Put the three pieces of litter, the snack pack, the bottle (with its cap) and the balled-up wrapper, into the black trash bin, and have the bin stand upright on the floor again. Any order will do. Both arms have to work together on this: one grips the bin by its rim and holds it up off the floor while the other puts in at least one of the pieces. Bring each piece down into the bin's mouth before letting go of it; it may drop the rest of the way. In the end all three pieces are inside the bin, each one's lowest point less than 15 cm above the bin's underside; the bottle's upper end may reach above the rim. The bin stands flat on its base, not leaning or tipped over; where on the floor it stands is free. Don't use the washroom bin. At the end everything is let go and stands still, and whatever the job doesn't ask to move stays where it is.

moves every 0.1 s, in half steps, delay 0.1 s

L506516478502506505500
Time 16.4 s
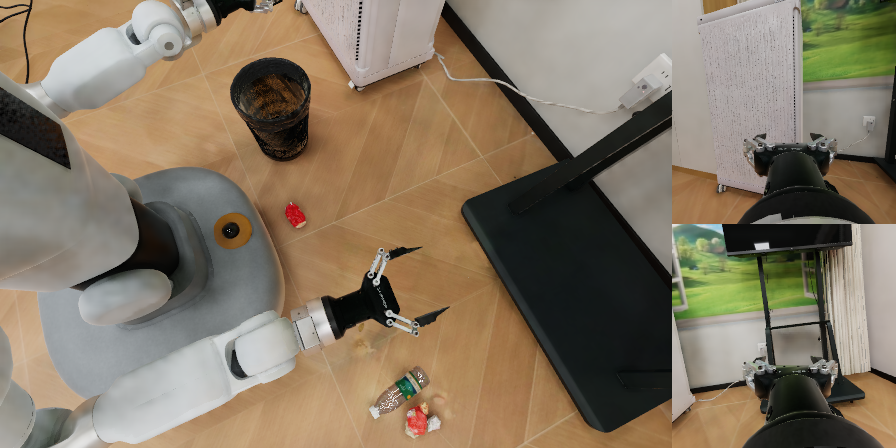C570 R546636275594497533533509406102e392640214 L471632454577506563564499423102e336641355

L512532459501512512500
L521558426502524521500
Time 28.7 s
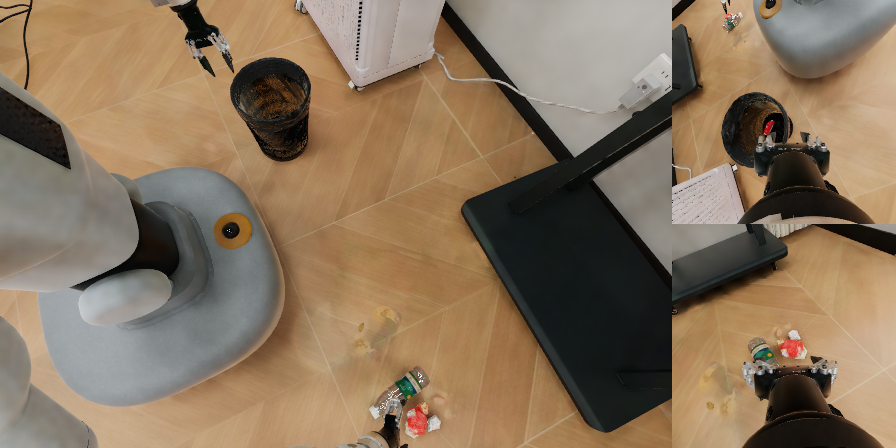C570 R549747199555583509498512401102e434634200 L422691431524595478403524498059e333565424

R520522490 L508536488
R521532497 L511536496
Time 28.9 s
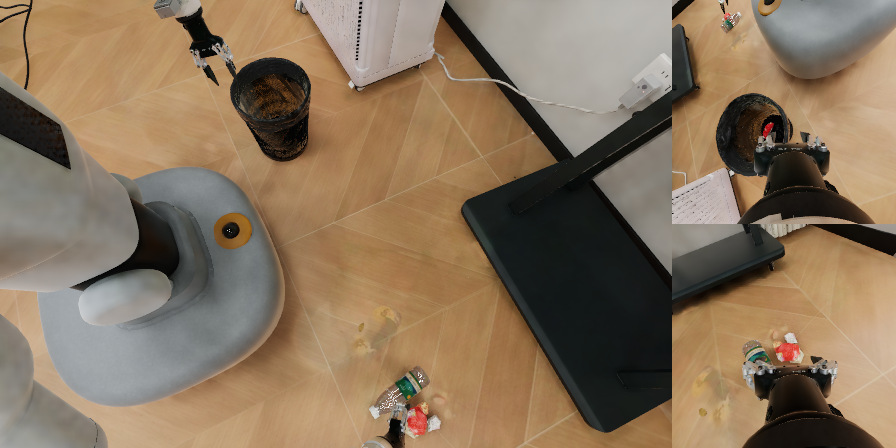C570 R552749197556583509498511401102e439634202 L423695430524595477403524498059e335570424

R522534501 L511542485
R519528502 L507534490
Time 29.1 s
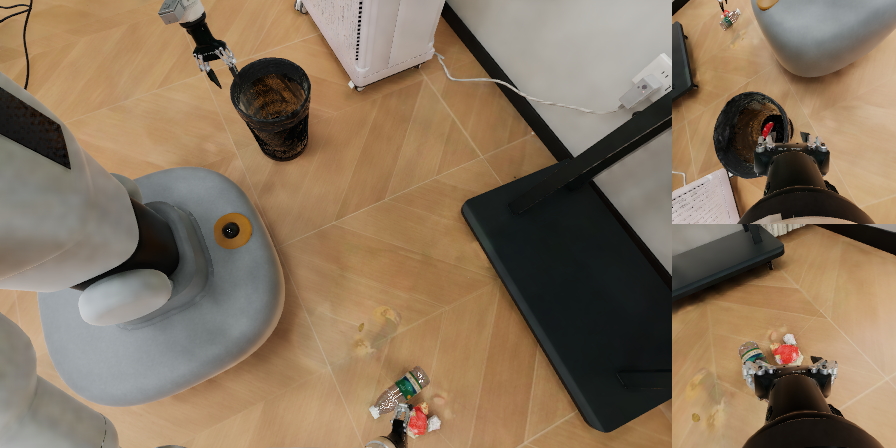C570 R554752196556583508498511401102e444634204 L424699428524594477403524498059e336572424

R512522503 L505524494
R509518504 L504520495
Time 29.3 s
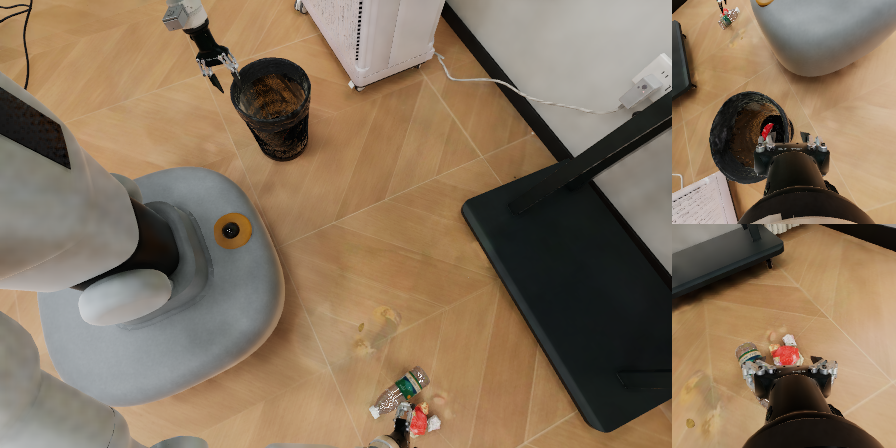C570 R556754196556583508498511401102e448634207 L424702427523594477403524498059e337574425

R506516505 L506518496
R508514506 L504518495
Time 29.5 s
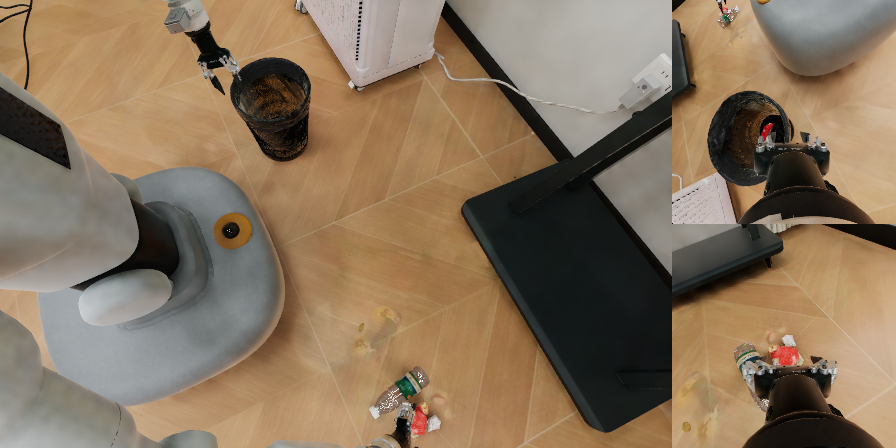C570 R557756196556583508498511401102e451634209 L425703427523594477403524498059e337575425

R508514506 L504518495
R506516505 L503518497
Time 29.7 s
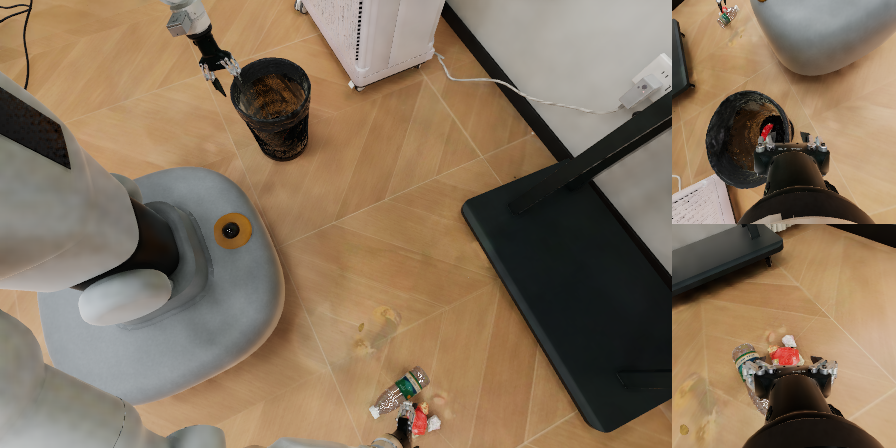C570 R558757196556583508498511401102e454633211 L425705427524594477403524498059e338577425

R506516507 L504518495
R502510505500502500460 L503510497500498500460
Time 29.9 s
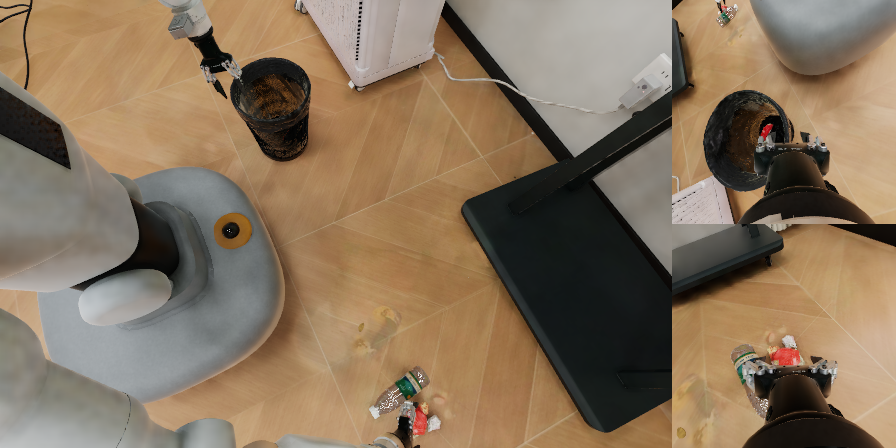C570 R558758197556583508498511401102e457633212 L426706427524594477403524498059e338578424

R502504505500502500460 L501506498500500500460
R498502504500500500460 L500502500500500500460
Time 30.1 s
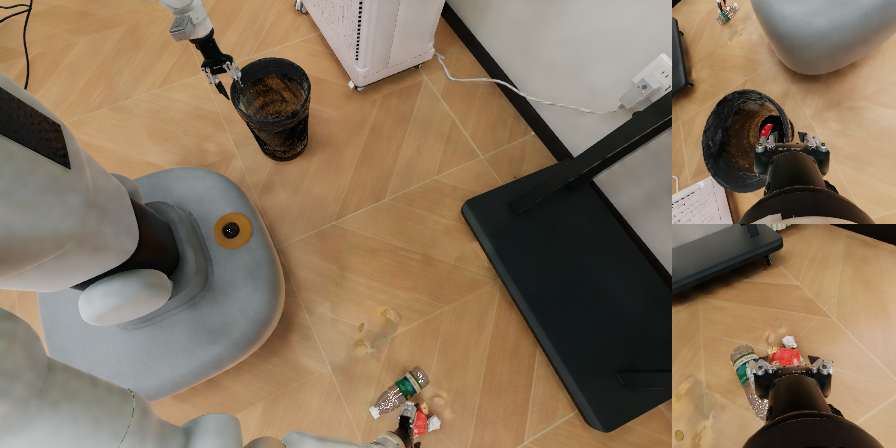C570 R559758197556583508497511401073e458632213 L426707426524594477403524498030e339578424

R498502504500500500460 L501502498500500500470
R498502504500500500460 L501502498499500502482
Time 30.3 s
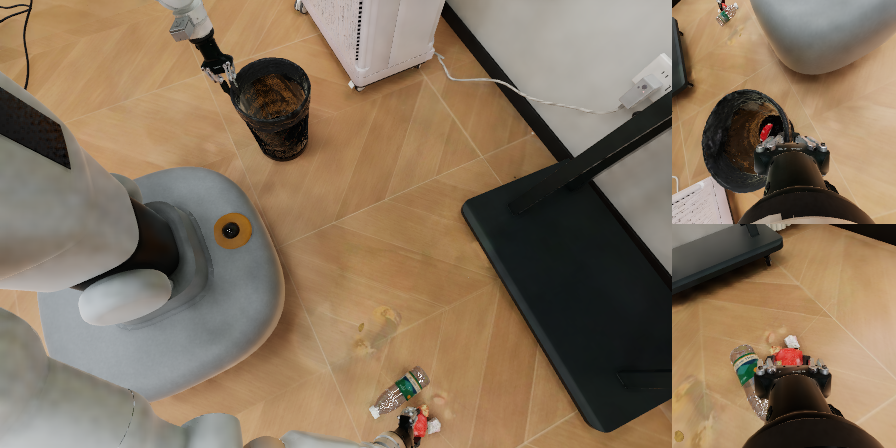C570 R559758197556582508498511401057e458633213 L426707426524594477403524498012e339578424

R497504501500500500460 L500502500499500502490
R497504503502500501460 L500502500500500500489
